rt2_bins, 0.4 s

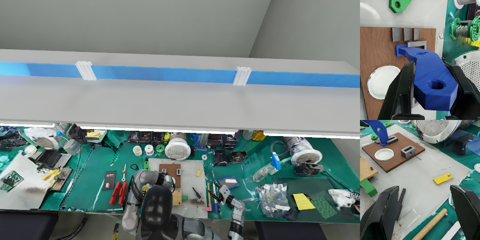R 220 -266 153, 60 71 -37, 77 -64 0, 52. L 284 53 106, 64 28 -72, 74 4 67, 27. Camera -48 -66 1090, 64 3 -76, 7 -100 2

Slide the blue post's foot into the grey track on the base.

0 128 128 128 128 128 128 93 132 128 129 128 128 128 253
